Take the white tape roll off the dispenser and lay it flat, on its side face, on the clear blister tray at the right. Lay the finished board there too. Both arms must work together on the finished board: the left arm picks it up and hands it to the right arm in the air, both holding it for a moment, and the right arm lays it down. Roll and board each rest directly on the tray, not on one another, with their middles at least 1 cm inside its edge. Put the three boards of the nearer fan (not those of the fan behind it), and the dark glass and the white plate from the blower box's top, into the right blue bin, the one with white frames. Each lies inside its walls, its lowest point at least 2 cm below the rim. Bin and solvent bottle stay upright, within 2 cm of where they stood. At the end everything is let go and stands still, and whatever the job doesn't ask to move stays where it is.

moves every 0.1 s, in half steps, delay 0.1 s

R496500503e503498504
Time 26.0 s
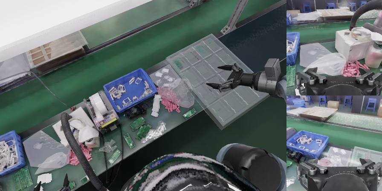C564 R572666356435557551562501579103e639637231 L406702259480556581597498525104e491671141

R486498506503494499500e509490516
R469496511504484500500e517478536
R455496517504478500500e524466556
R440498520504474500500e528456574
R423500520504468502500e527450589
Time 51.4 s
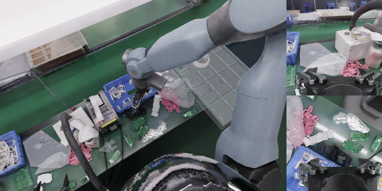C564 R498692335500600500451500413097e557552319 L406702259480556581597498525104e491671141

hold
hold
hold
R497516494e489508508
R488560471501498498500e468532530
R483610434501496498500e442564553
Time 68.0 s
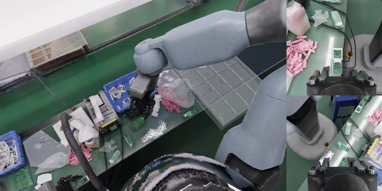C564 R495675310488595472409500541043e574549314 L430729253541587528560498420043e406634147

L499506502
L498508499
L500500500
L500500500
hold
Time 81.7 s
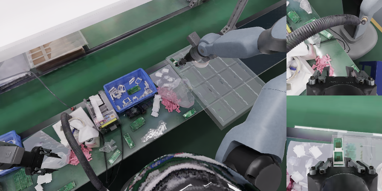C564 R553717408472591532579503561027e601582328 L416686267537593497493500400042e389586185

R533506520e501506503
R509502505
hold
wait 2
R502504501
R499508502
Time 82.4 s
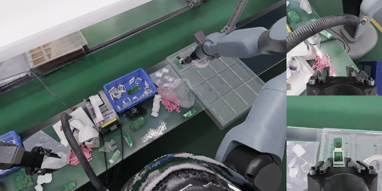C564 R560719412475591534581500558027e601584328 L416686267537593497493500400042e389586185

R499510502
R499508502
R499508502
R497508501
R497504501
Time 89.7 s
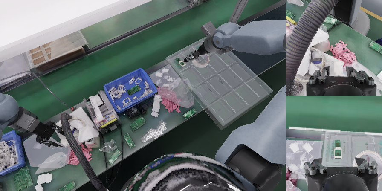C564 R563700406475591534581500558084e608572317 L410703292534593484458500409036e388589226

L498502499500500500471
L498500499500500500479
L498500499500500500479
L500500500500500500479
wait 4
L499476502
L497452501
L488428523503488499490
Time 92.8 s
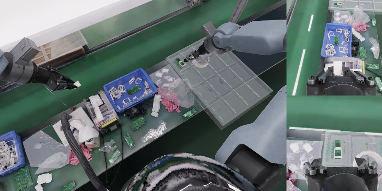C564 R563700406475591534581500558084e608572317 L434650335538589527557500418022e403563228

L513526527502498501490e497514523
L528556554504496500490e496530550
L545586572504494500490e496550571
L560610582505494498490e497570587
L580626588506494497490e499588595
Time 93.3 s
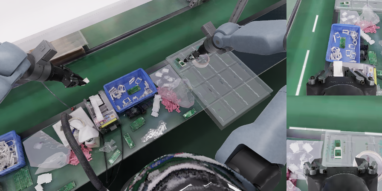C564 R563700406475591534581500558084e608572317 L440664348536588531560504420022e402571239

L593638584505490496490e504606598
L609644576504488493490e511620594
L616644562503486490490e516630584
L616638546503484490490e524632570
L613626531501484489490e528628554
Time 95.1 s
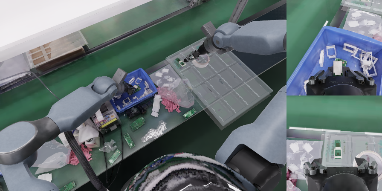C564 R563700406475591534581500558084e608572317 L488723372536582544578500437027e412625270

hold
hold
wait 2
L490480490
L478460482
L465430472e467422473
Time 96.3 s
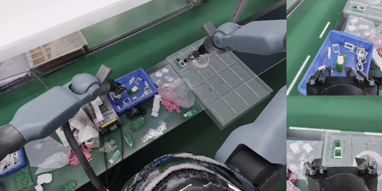C564 R563700406475591534581500558084e608572317 L474700360536582544577500437033e400604257

L430426453499512506505
L425436449496514507505
L425442449496516507500e498420444
L422442451496516507500e506418446
L415440450495516509500
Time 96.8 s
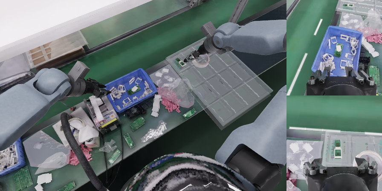C564 R563700406475591534581500558084e608572317 L457682347538585536568500427038e397583242

L415440455496514507500
L417440456499514506500
L418440454499514506500e510452451
L418440454496514507500e514454457
L415440455495514509500
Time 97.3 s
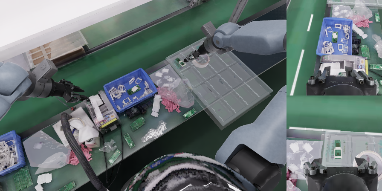C564 R563700406475591534581500558084e608572317 L437668333539588527556501417038e397571228

L416440457497514505505
L414440456499514506505
L414440456498514508500
L417438456496514507500
L417438456497514505500
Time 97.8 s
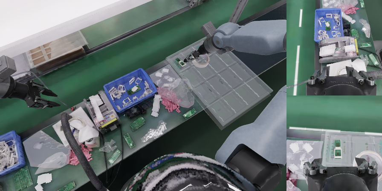C564 R563700406475591534581500558084e608572317 L417653320537591517542500409042e398566219

L415440455499512506500
L447464476500506504500
L483486498e511486501
Le509488505
hold
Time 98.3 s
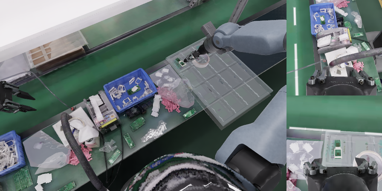C564 R563700406475591534581500558084e608572317 L404644313535593513535500406042e399564216

hold
hold
L492524502501504503500e494510506
L481586506500518504500e480536528
L477660501498532504500e465570549
L483708489497542501500e457598559
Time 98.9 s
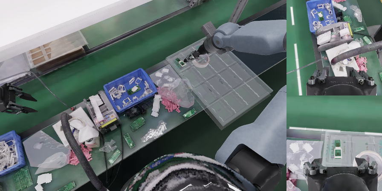C564 R563700406475591534581500558084e608572317 L401655314533594511526502403042e397568219

L500714475497544496500e459608551
L516682466497538494500e469598540
L518616471498524492500e482566525
L510544490498510495500e494528511
L501506503
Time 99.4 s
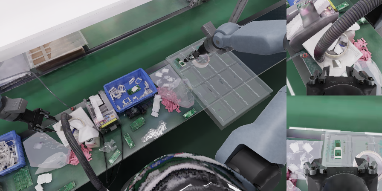C564 R563700406475591534581500558084e608572317 L402697308537593498495500400042e389588229

L500498504
hold
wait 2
L503506499
L505508498
L507510499500498500500
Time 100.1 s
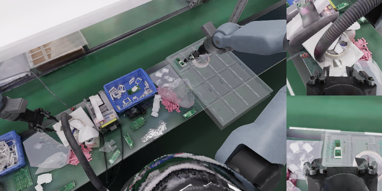C564 R563700406475591534581500558084e608572317 L402697308537593498495500400042e389589230

L509512500
L507514499
L505512498500498500500e505490507
L505512498e507488508
L507508499500498500500
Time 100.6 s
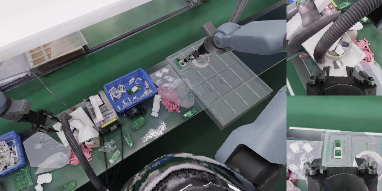C564 R563700406475591534581500558084e608572317 L403700309537593499496500400042e390589231

L509508500
L507510499
L505510498
L504510497
L501508498
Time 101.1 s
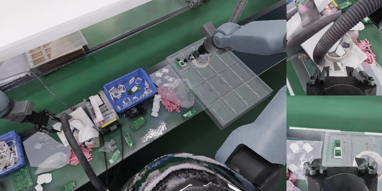C564 R563700406475591534581500558084e608572317 L404702309538593499497501400042e390589232

L501508498
L501508498
L500508500
L498508499
L498510499
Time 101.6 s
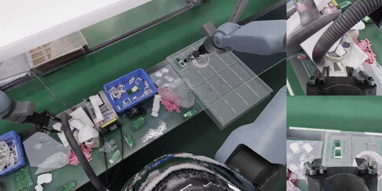C564 R563700406475591534581500558084e608572317 L405703309538593499497500400042e390590232

L500500500
hold
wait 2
L500502500500500500460
L500502500500500500460
L500502500500500500470
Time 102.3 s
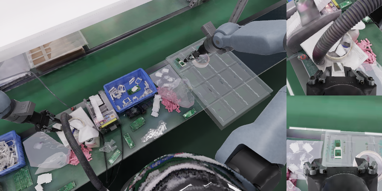C564 R563700406475591534581500558084e608572317 L405703309538593499497500400029e390589232

L500502500500500500474
L500502500500500500474
L500500500500500500474
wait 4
L498476499
L498450499
L491412504503492499490
L486392506504484497490
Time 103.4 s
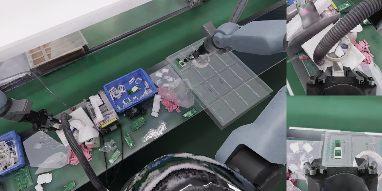C564 R563700406475591534581500558084e608572317 L404697308538593499498500400027e390587230

L496390516503472495490
L511396526503466495490
L540410540503470495490e521448486
L561418551503474495490e527446501
L572432552501476498490
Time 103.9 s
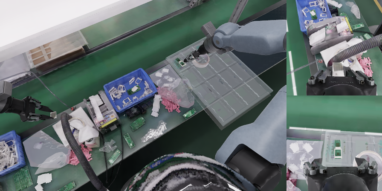C564 R563700406475591534581500558084e608572317 L408672315541591511524501403027e393576223

L574434553502472496490
L580434554503474495490
L579434556503474495490
L579436556502474496490
L577436555502474496490
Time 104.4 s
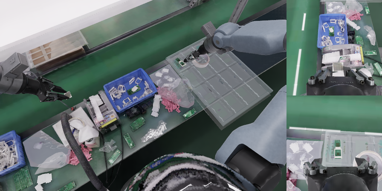C564 R563700406475591534581500558084e608572317 L426656330539589523550500413027e398568225

L547460530502486496490
L515484506
Le505492498
Le506492501
L502496501
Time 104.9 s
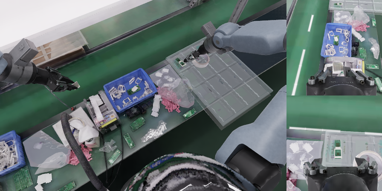C564 R563700406475591534581500558084e608572317 L434651335539588527557500418027e401564227

L504494502
L503496499
hold
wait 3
L502508508e501502507
L512528529502498501490e499514527
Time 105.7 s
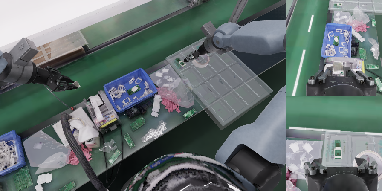C564 R563700406475591534581500558084e608572317 L434650335539588527557500418027e402564228

L527558555504496502490e499530554
L545586576504496502490e500548577
L563610590504494500490e502568594
L582628594506492497490e505588600
L598640589506490494490e510604600
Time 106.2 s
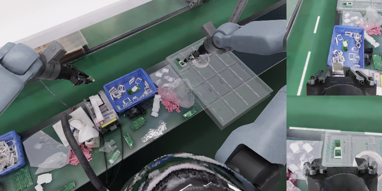C564 R563700406475591534581500558084e608572317 L445669354536587534561505421027e402576244

L611648580504488493490e518620598
L621646567504486493490e525630588
L623640550503484490490e530634575
L622628531499484488490e536630560
L610612518498486490490e539620546
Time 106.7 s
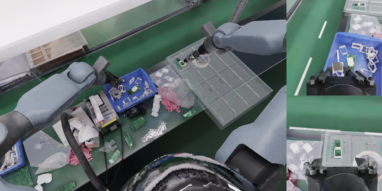C564 R563700406475591534581500558084e608572317 L473705372536583542571505430027e408605266

L595590510498486492490e538602531
L569566503497488494490e531576519
L541538499497494496490e518546509
L513514500e507518504
hold
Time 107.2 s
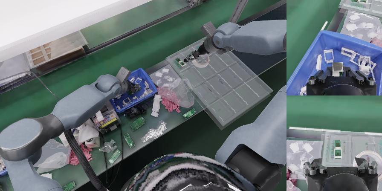C564 R563700406475591534581500558084e608572317 L491723374536582544577500436027e415625272

hold
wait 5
L502500501500500500515
L502500501500500500515
L500500500500500500512
hold
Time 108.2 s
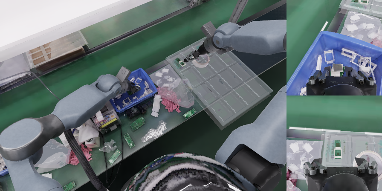C564 R563700406475591534581500558084e608572317 L491723374536582544577500437039e415625272

hold
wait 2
L495482493500500500507
L490462485500500500507
L484430480501500498516e474428484
L485412474501500498512e474408481
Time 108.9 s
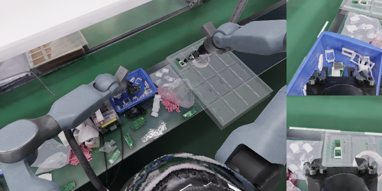C564 R563700406475591534581500558084e608572317 L490718372536582544578500437048e412622270

L478404473502502501519
L481410467500502500513
L484412466500502500519e481412467
L485408469500502500513e490400468
L489444483501502503508
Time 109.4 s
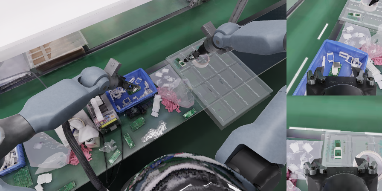C564 R563700406475591534581500558084e608572317 L484695365536582544578499437075e406602264

L495484493
L502506492
L502502496
hold
hold
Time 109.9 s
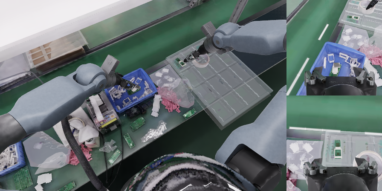C564 R563700406475591534581500558084e608572317 L483690364536582544577500437079e406595262

hold
hold
hold
hold
hold
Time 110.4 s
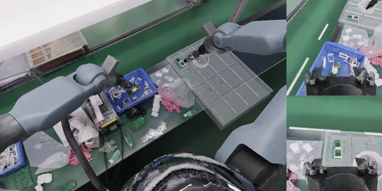C564 R563700406475591534581500558084e608572317 L483690363536582544577500437079e406595262

hold
hold
hold
hold
hold
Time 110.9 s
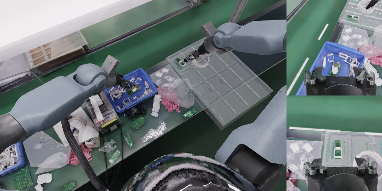C564 R563700406475591534581500558084e608572317 L483690363536582544577500437079e406595262

done
